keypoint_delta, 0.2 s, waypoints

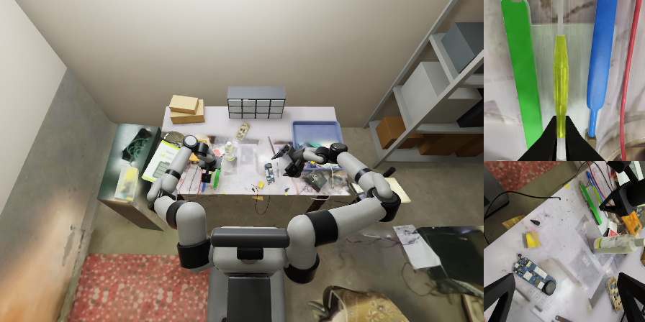R 151 1011 505, -72 69 -3, -57 -57 58, 89. L -161 1179 571, 0 100 0, -99 0 16, 7. Camera 1205, -1 89 46, 100 1 0

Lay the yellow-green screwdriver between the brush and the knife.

R504498501505505499499500504 L497502501508500498497500500
